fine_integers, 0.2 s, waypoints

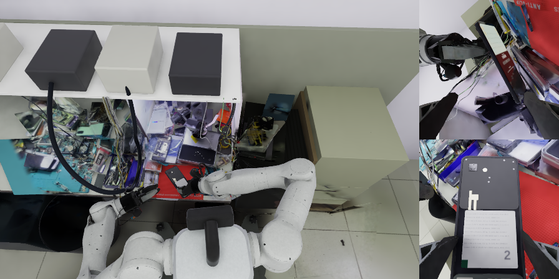R 351 108 116, 31 63 -71, 57 -72 -39, 75. L 329 227 158, 42 -91 -1, 56 26 -79, 82. Camera -96 8 1237, 53 -4 -85, -8 -100 -1
35146,10752,11554,-23877,-6364,-6652,7500,32945,22657,15825,2131,18120,-15441,8220

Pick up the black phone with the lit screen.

34558,8315,11818,-21935,-7456,-6396,5824,33342,19372,16148,4196,17923,-15747,8220
